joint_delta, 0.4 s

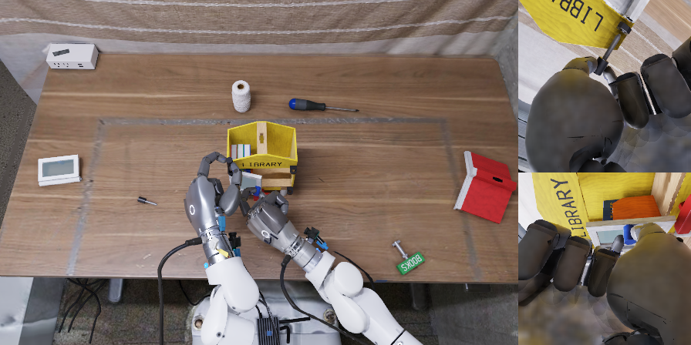R joints -65 -33 -37 -108 -136 -20 -16, 481 26 136, 93 13 -34, -17 -68 -71, 12, tips -32 -154 229, -29 -171 229, -14 -149 134, 6 -152 126, 27 -156 120. L joints 78 1 33 -130 41 36 35, 503 85 255, 84 -48 -24, 49 87 -1, 12, tips -37 156 228, -37 173 227, -9 137 133, 10 139 129, 36 142 125. Camera 108 25 1037, 43 -1 -90, -1 -100 0

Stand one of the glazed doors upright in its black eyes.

R500500500500500500500488t500500500i500500500 L507503495515492482512488t500500500i500500500m500500500l500500500
